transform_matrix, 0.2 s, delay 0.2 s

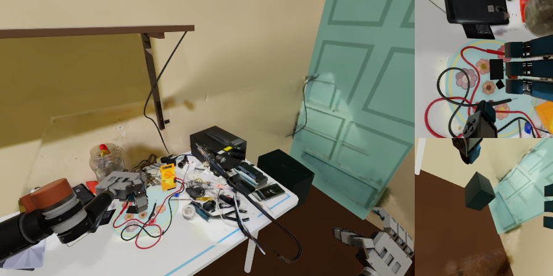R 565 -517 -8, 70 10 -70, -11 99 3, 141, tips -102 -34 150, -164 -201 127, -135 -219 125, -105 -237 123. L 631 261 58, -15 0 -99, 88 45 -14, 33, tips -100 66 135, -97 111 133, -70 126 131, -41 136 123. Base. Camera 124 -1 655, 86 1 -51, 0 -100 -1
right matrix: -0.702 -0.106 0.704 0.565 -0.052 0.994 0.098 -0.517 -0.710 0.032 -0.704 -0.008; gripper: 0.141; thumb: -0.102 -0.034 0.150; index: -0.164 -0.201 0.127; middle: -0.135 -0.219 0.125; ring: -0.105 -0.237 0.123
left matrix: -0.443 0.883 -0.152 0.631 0.894 0.449 0.001 0.261 0.069 -0.135 -0.988 0.058; gripper: 0.033; thumb: -0.100 0.066 0.135; index: -0.097 0.111 0.133; middle: -0.070 0.126 0.131; ring: -0.041 0.136 0.123
base: 0.000 0.000 0.000

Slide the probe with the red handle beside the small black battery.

right gripper: 0.142
left matrix: -0.406 0.902 -0.147 0.644 0.912 0.409 -0.007 0.271 0.054 -0.137 -0.989 0.074; gripper: 0.036; index: -0.098 0.113 0.134; middle: -0.071 0.128 0.132; ring: -0.042 0.138 0.124
